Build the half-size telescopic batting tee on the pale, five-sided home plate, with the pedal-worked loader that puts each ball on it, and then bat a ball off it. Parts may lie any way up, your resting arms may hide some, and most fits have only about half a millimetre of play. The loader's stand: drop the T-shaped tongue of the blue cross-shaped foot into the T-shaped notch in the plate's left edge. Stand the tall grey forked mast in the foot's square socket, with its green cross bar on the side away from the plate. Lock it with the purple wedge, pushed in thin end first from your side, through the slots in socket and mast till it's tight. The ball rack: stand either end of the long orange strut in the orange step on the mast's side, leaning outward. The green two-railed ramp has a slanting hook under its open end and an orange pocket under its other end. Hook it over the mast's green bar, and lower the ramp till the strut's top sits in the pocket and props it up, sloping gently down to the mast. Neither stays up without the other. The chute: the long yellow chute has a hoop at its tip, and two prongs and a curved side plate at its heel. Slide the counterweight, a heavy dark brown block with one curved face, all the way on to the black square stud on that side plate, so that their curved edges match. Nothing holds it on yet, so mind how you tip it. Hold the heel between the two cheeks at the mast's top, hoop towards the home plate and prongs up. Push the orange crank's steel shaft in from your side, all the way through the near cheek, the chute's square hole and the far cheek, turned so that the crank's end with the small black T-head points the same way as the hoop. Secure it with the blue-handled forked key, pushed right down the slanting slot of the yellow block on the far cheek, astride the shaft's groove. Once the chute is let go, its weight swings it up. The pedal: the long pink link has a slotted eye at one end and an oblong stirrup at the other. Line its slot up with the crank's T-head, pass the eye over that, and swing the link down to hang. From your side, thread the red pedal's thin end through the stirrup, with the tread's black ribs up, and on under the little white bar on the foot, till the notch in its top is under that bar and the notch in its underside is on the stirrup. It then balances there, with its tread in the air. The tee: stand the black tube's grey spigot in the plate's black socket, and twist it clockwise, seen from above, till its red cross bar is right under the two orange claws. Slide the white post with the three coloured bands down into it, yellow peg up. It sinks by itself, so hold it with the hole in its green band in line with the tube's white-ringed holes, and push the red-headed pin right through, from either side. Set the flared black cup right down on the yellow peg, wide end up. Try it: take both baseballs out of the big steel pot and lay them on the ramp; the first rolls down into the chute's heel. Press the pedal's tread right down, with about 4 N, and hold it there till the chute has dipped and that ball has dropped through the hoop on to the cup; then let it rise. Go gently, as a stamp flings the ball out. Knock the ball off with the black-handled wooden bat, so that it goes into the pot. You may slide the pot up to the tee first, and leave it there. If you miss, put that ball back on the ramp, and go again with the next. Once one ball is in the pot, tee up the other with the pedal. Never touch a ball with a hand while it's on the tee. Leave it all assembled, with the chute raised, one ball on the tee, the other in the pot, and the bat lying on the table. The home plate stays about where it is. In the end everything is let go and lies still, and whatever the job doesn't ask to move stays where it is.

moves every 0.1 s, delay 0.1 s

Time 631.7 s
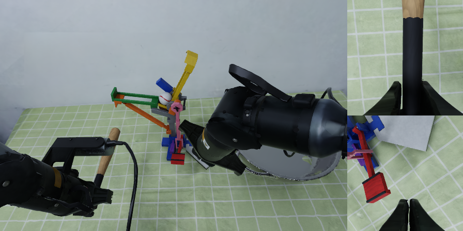C545 R511603319487592538576534445000 L454602294509596526599493492015

R530488487507490506500 L537493486498501490490
R533489485507490507500 L539493487498501489490
R522493490505492505500 L528495492499501492490
R522494491506494506500 L530496495500501492490
R526493490508495507500 L535497495499501491490
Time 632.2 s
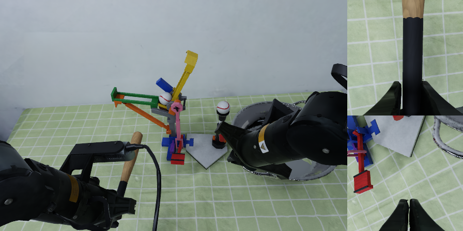C545 R525598314475587542579544457000 L467600288521595523598481489015

R533492487510496508500 L542496495499502489490
R522494491508497506500 L532497497499501491490
R523493493509499505500 L532497498499501492490
R528490494511501506500 L535497499499501493490
R535489493512503507500 L542497499499501492490
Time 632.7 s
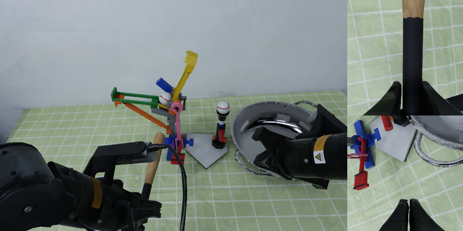C545 R537594309467580551576555464000 L480598286532593521595471486015

R523492495509502505500 L531498501499500494490
R522490496508503503500 L529498504500500495490
R527486496508505502500 L531498507500500496490
R535483495509507502500 L536498509500500496490
R524490495505505501500 L527498507500500496490
